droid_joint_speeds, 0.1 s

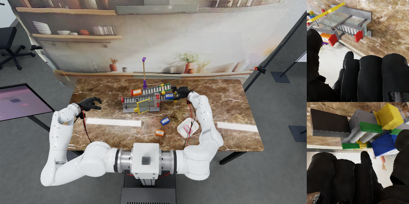R joints -52 -58 57 -55 -38 -33 12, 600 -200 131, -8 78 -62, -100 -9 1, 53, tips -9 -106 213, 4 -179 200, -24 -127 100, -12 -128 91, 9 -120 81. L joints 114 -35 -122 -106 -7 2 -46, 399 356 269, 2 -89 -46, 88 24 -41, 52, tips -39 112 206, -24 173 201, -28 125 101, -16 123 93, 2 118 87. Camera -164 -33 1264, 53 1 -85, 3 -100 0

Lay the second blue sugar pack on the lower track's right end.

[0.05, 0.20, 0.11, -0.18, 0.23, -0.04, 0.26, 0.41, 0.000, 0.000, 0.000, 0.000, 0.000, 0.000, 0.000, 0.000, 0.000, 0.000, 0.000, 0.000, 0.000, 0.000, 0.000, 0.00, 0.00, 0.00, 0.00, 0.00, 0.00, 0.00, 0.49, 0.000, 0.000, 0.000, 0.000, 0.000, 0.000, 0.000, 0.000, 0.000, 0.000, 0.000, 0.000, 0.000, 0.000, 0.000]
